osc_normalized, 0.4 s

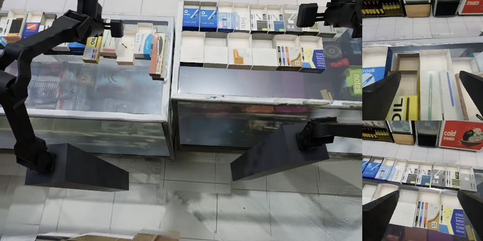R 353 -469 256, 73 1 -68, 0 -100 -1, 86. L 511 249 85, 68 -12 -73, -18 -98 0, 86. Camera -159 -5 833, 32 -2 -95, -8 -100 -1

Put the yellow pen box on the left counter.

[0.000, 0.000, 0.000, 0.000, 0.000, 0.000, -1.00, -0.552, 0.313, 0.035, 0.054, 0.335, 0.054, -0.99]
